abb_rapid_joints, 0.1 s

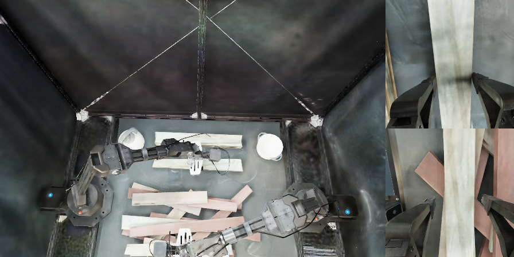R joints 21 35 -22 -7 63 23, -188 62 92, -1 26 -97, 100 2 -1, 62. L joints 22 30 0 -6 47 26, 179 -8 29, 0 -24 -97, -100 -1 0, 47. Camera -190 11 1251, 41 1 -91, 3 -100 0
T_ROB_R: MoveAbsJ [21.5,34.8,-21.6,-6.7,62.9,23.1], vmax, fine, tool0;
T_ROB_R: g_MoveTo 62.0;
T_ROB_L: MoveAbsJ [22.4,30.5,0.1,-5.9,47.3,26.0], vmax, fine, tool0;
T_ROB_L: g_MoveTo 47.2;

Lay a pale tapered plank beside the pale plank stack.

T_ROB_R: MoveAbsJ [21.2,35.5,-19.6,-6.8,60.7,23.5], vmax, fine, tool0;
T_ROB_R: g_MoveTo 62.8;
T_ROB_L: MoveAbsJ [22.1,31.1,0.4,-5.7,46.3,25.5], vmax, fine, tool0;
T_ROB_L: g_MoveTo 34.9;
